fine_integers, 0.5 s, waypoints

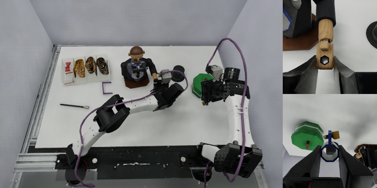R 265 -333 182, 55 15 -82, -27 96 0, 36. L 403 -107 86, 95 16 -28, 17 -99 -1, 26. Camera -170 17 962, 50 -3 -87, -2 -100 3
26452,-33266,18187,-3412,25159,1071,3578,40271,-10723,8552,-24225,-1972,-18198,2595

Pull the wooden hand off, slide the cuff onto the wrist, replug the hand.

26452,-33283,18186,-3409,25162,1058,0,39831,-10863,8682,-24359,-2035,-17932,2528
